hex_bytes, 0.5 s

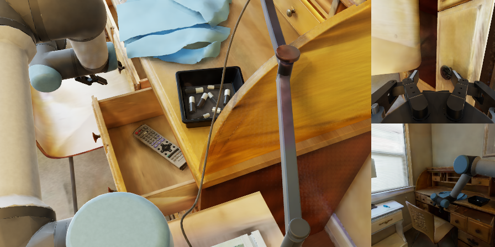R -234 950 927, 62 75 23, 70 -66 27, 65. Camera 854, 0 79 61, 100 0 0

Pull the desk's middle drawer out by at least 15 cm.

8044644AE9648017FA3E1
